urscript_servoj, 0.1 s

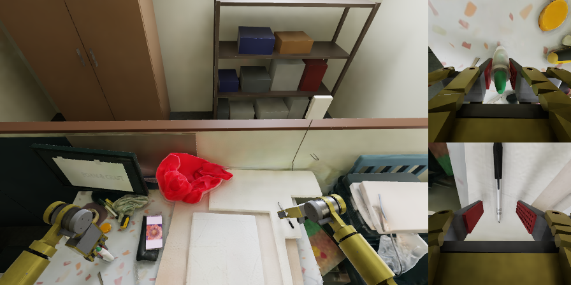R joints -88 94 -108 82 -2 -63 -1, 508 -341 70, 36 13 -93, -33 95 0, 58. L joints -81 -85 105 -102 -2 92 -91, 315 449 72, -1 0 -100, 97 -26 -1, 24. Torso joints 375. Base. Camera 67 4 983, 70 0 -72, 2 -100 2
servoj([-1.5360, 1.6328, -1.8804, 1.4380, -0.0374, -1.1007, -0.0187]) # right
rq_move(76) # right
servoj([-1.4067, -1.4820, 1.8325, -1.7751, -0.0416, 1.6052, -1.5856]) # left
rq_move(182) # left
set_torso([0.375])
set_base([0.000, 0.000, 0.0000])

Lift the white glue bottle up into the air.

servoj([-1.5360, 1.6326, -1.8809, 1.4456, -0.0374, -1.1091, -0.0186]) # right
rq_move(72) # right
servoj([-1.4063, -1.4820, 1.8324, -1.8098, -0.0417, 1.6388, -1.5858]) # left
rq_move(198) # left
set_base([0.000, 0.000, 0.0001])
